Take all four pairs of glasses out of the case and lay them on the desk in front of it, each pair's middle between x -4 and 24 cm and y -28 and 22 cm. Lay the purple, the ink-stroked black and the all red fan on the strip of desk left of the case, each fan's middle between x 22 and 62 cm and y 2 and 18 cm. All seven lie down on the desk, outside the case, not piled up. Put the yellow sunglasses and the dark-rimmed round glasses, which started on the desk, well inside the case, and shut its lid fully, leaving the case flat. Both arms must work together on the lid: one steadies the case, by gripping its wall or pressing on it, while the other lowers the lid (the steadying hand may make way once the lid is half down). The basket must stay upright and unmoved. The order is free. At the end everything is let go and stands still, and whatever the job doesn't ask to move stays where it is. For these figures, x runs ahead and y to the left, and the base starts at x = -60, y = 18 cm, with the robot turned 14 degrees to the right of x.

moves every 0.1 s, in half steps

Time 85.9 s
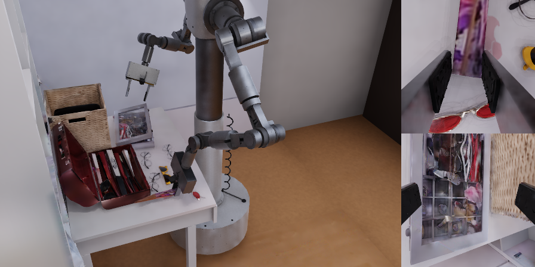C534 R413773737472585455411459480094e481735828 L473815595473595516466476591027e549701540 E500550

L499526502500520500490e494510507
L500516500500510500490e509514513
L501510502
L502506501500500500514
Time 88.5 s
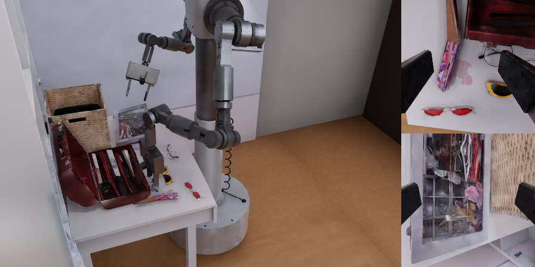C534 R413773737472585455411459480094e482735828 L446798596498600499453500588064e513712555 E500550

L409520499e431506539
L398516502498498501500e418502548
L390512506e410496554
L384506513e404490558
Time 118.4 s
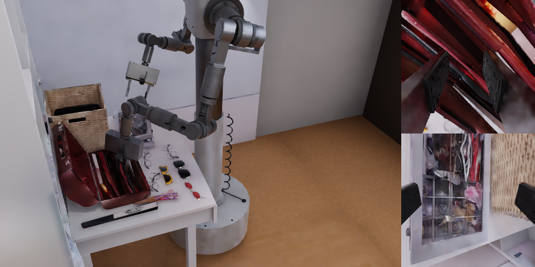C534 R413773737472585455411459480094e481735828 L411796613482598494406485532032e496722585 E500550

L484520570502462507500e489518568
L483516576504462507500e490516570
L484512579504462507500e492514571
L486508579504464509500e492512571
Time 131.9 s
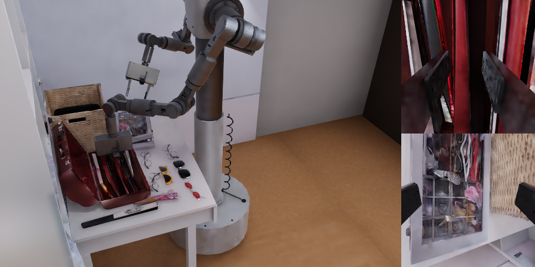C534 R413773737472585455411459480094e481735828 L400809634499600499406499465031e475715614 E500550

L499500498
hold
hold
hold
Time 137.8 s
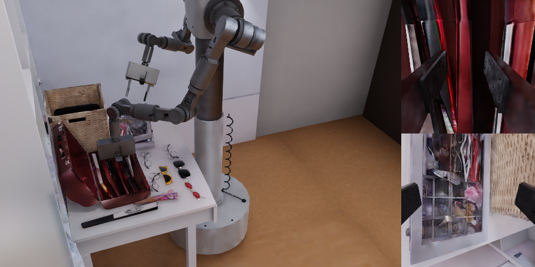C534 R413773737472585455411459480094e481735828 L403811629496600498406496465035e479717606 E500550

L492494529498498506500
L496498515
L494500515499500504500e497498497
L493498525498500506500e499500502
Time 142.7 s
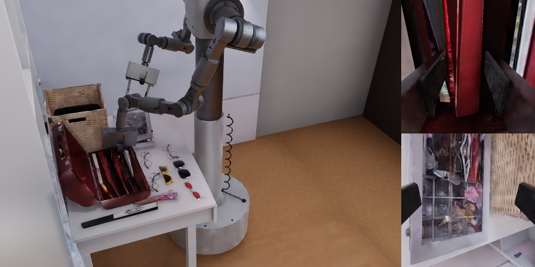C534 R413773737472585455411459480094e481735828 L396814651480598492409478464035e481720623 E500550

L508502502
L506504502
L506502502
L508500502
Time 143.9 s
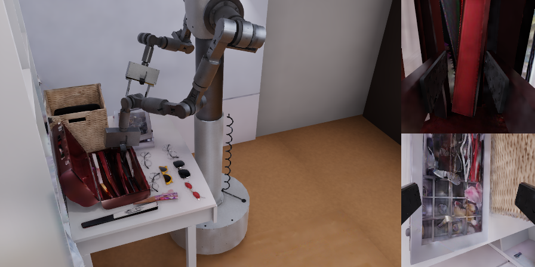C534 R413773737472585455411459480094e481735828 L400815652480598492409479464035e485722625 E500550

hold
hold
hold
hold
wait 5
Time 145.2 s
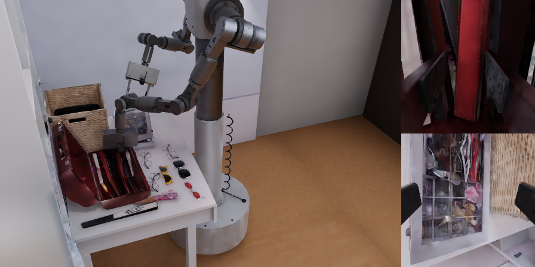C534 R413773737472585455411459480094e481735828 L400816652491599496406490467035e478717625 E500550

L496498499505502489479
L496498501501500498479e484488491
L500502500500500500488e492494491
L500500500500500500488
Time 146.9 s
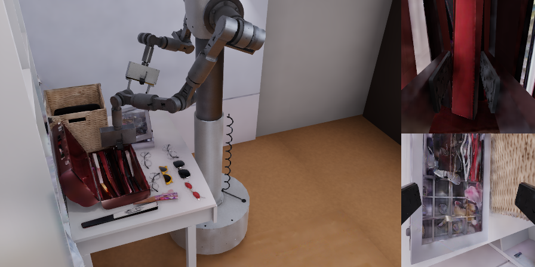C534 R413773737472585455411459480094e481735828 L401810653495600497406494467027e475715623 E500550

L502418499
L517426478499512498490e500502448
L530440459497524495490e504504428
L540448441497532495490
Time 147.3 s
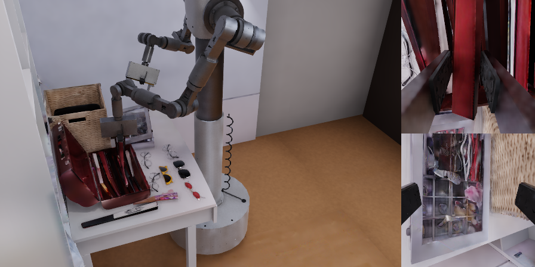C534 R413773737472585455411459480094e482735828 L405795648497600497402496479027e476716612 E500550

L544454440497534495490
L544454440497534495490
L545452438497534495490
L545452438497534495490
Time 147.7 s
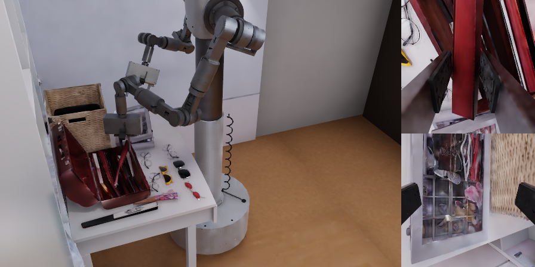C534 R413773737472585455411459480094e482735828 L413785637499600496400499502027e480717599 E500550

L544454440495534495490e522502450
L547454436495534495490e526502453
L546456440497534495490
L527474464499520498490
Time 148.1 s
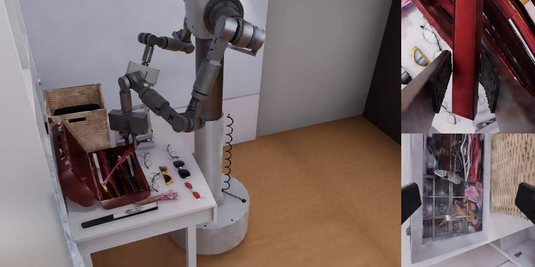C534 R413773737472585455411459480094e482735828 L424775623502600493405504530027e484716587 E500550

L505494489
L500500500
hold
hold
L501504496e502500499
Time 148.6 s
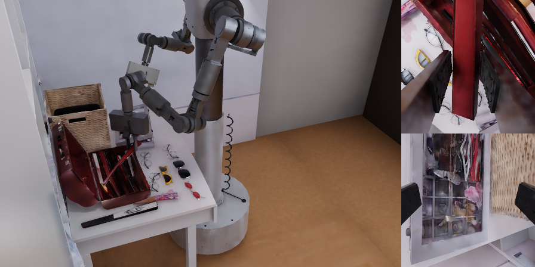C534 R413773737472585455411459480094e481735828 L424774622501600493405504531027e485716585 E500550

L508516486500508500490e513504489
L521532471499516498490e529510477
L533548451499522496490e543512466
L540558439499528496490e556512456
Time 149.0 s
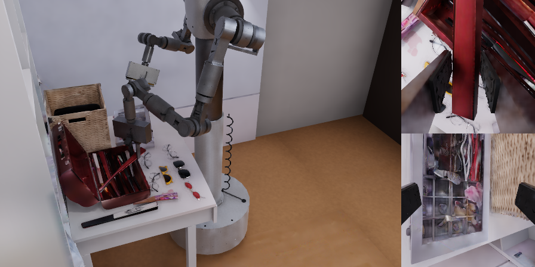C534 R413773737472585455411459480094e482735828 L429782615502600492411506545027e491717580 E500550

L550564427497532497490e566512450
L560566419497536495490e573508446
L567566415495538495490e576504444
L566562413495540495490e576498444
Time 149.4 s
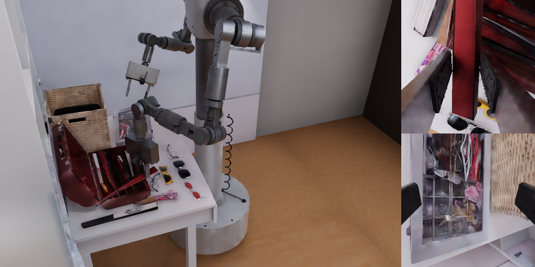C534 R413773737472585455411459480094e482735829 L441796598503599489428510568027e506719569 E500550

L570556412496542493490e575494446
L569548416495542495490e572488450
L565542423495540495490e567486454
L559534431495534495490e554484461
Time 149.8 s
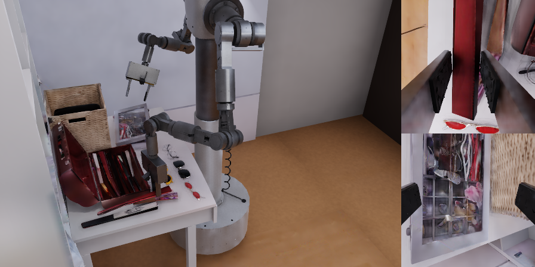C534 R413773737472585455411459480094e482735828 L453805583503599486450514586027e519717559 E500550

L547524443495528495490e544484469
L537516456497522495490e531488478
L521508477499512498490e518492486
L508502492e505498495
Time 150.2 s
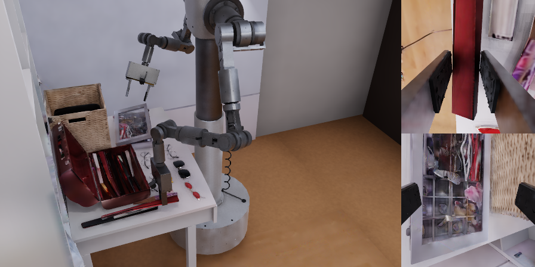C534 R413773737472585455411459480094e481735828 L461808573504598483465518592027e527714554 E500550

hold
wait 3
L498512499
L500524500
L500528500500502500490
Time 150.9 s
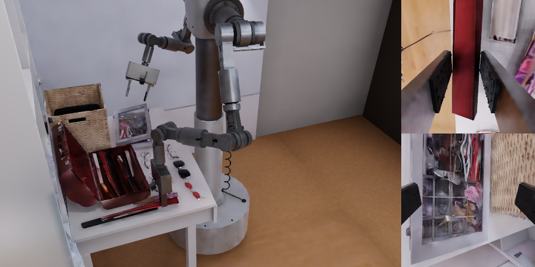C534 R413773737472585455411459480094e481735828 L461810573504598482465518592027e527715555 E500550

L499528502
L499528502
L499528502500502500490
L499528502
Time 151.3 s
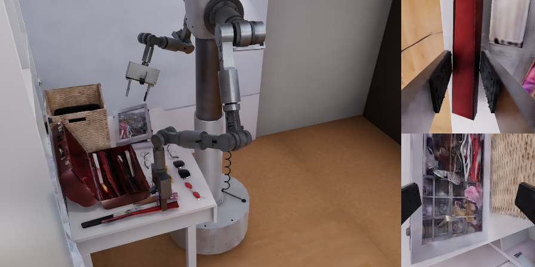C534 R413773737472585455411459480094e481735828 L461817573503598482467518593027e527716557 E500550

L499516502
L500506500
L500504500
L500504500500502500514
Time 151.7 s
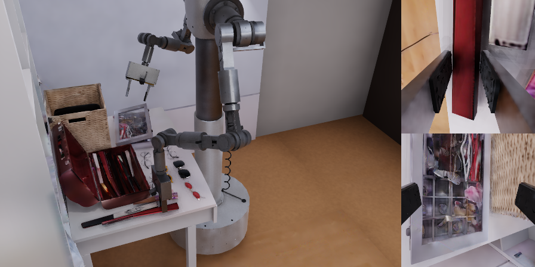C534 R413773737472585455411459480094e481735828 L461819573503598482467518593027e527717558 E500550

L500502500500502500508
hold
hold
hold
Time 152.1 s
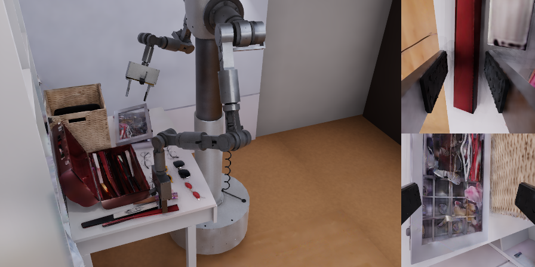C534 R413773737472585455411459480094e481735828 L461819573503598482468518593035e527717558 E500550

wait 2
L500484500
L500468500
L499456504500498500512
L498446506500498500512
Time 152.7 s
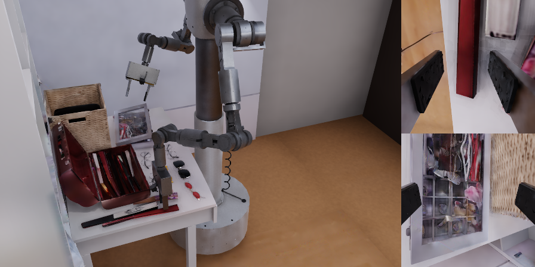C534 R413773737472585455411459480094e481735828 L462813574504598483467518593045e527716556 E500550

L497454524501488502500
L497462539501478502500
L499482527502488501500
L498496508
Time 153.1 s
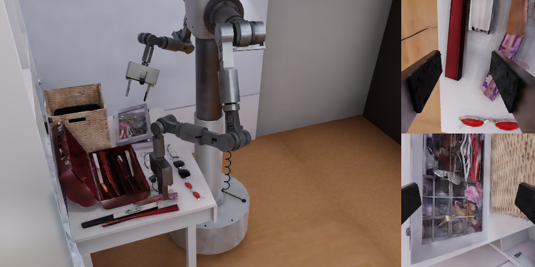C534 R413773737472585455411459480094e481735828 L461806580504599484458516590047e526717558 E500550

hold
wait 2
L501500502500498500500e501502502
L499502510499494502500e500506508
L498506520499488502500e498510514
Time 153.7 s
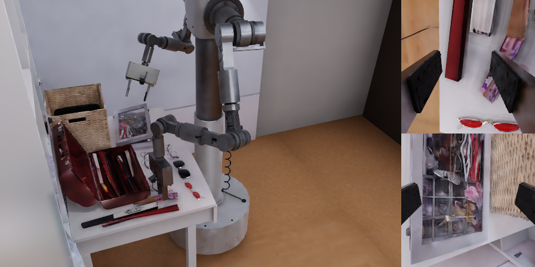C534 R413773737472585455411459480094e481735828 L460806581503599484455516588047e526718559 E500550

L498508530501480504500e498514520
L497510541503476505500e499518527
L497510547503472505500e497522532
L495510555503466505500e495524538
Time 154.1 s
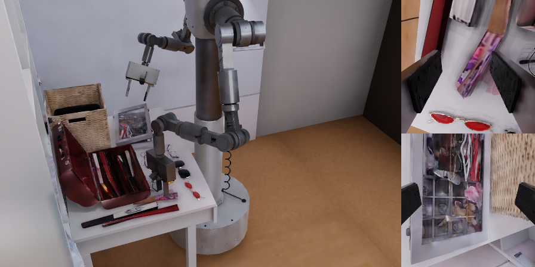C534 R413773737472585455411459480094e481735828 L459808589503599486438512577047e526721564 E500550

L495512561503464505500e494526542
L495510567503460505500e495526546
L496508572503458505500e497526549
L493506575504456507500e498526551
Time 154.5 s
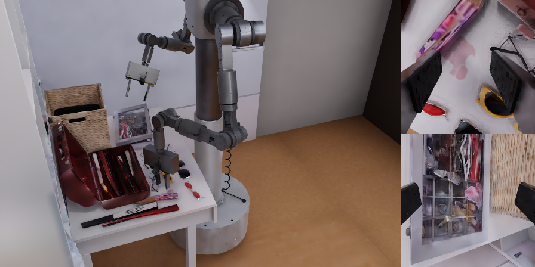C534 R413773737472585455411459480094e481735828 L458810604502599489416508554047e524727574 E500550

L493506575504454507500e500524552
L495504577505454505500e497524555
L495500577505454504500e496522557
L495498576505454504500e496520557
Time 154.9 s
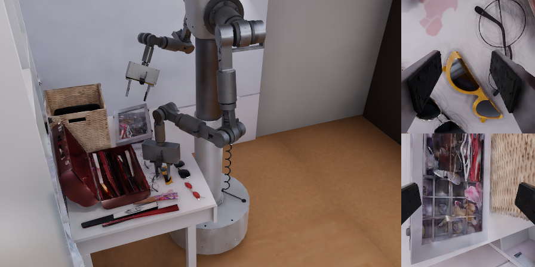C534 R413773737472585455411459480094e481735828 L457811620501600494402503521047e524731586 E500550

L494496571505456505500e497516553
L493496569503458503500e497514553
L495494563503462503500e494512550
L494492559505464504500e498510543
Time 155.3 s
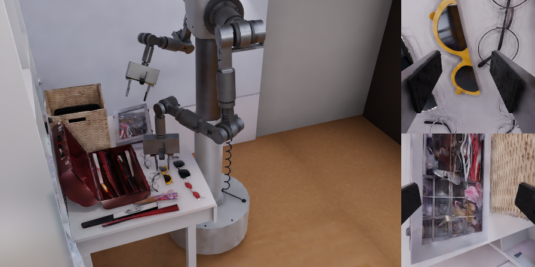C534 R413773737472585455411459480094e481735828 L456810632500600496400500493047e523734596 E500550

L496492551504468501500e497508539
L496492545504472501500e496506536
L497494534504478501500e499504527
L497496524502484501500e498504520
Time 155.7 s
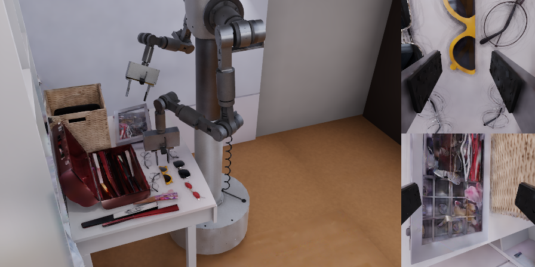C534 R413773737472585455411459480094e481735828 L455808642499600500404499470047e523736603 E500550

L498498514500492500500e499502512
L500498506e500500506
L500500500
hold
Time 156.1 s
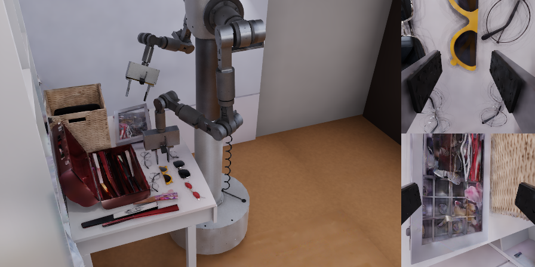C534 R413773737472585455411459480094e481735828 L455808643500600500405500468047e523736605 E500550

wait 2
L502510501
L504522501
L506528502e525506528
L506526500e526508534
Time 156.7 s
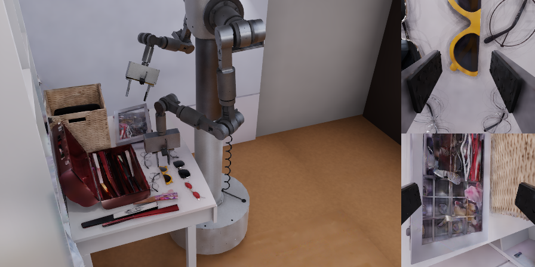C534 R413773737472585455411459480094e481735828 L456812643500600500405500469047e525736607 E500550

L505524504
L501526502
L500528500
L500528500
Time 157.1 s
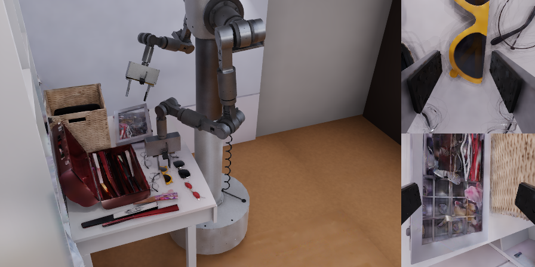C534 R413773737472585455411459480094e481735828 L456818643500600500405500468047e526737609 E500550

L500518500
L500510500e509502513
L498506499e508502515
L502504501500498500477
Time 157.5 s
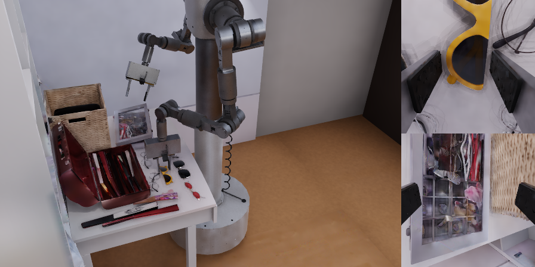C534 R413773737472585455411459480094e481735828 L456820643500600499405500468042e527737611 E500550

L500500500500500500477
L500500500500500500488
L500500500500500500488
L500500500500500500488
L500480500
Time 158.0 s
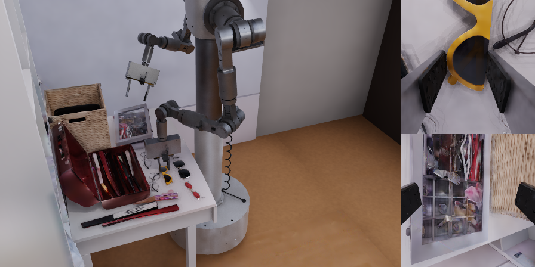C534 R413773737472585455411459480094e481735828 L456820643500600499405500468037e527737611 E500550

L500462500
L487446503
L474436503
L446438508499496502490
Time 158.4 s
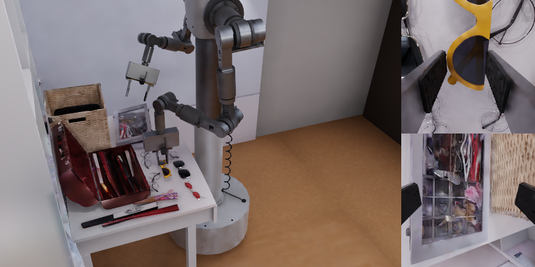C534 R413773737472585455411459480094e481735828 L453809643500600499406500467037e523736612 E500550

L428450511
L424450512500496500490
L422448511
L452470507
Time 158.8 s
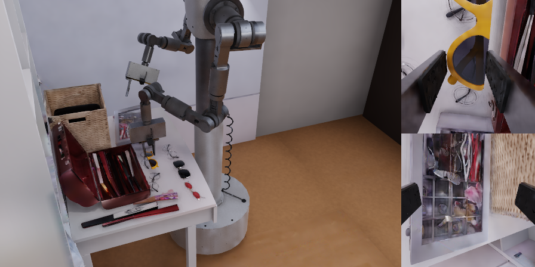C534 R413773737472585455411459480094e481735828 L437798646499600499406499465037e509733616 E500550

L487492502
hold
hold
hold
L493502502e494498500
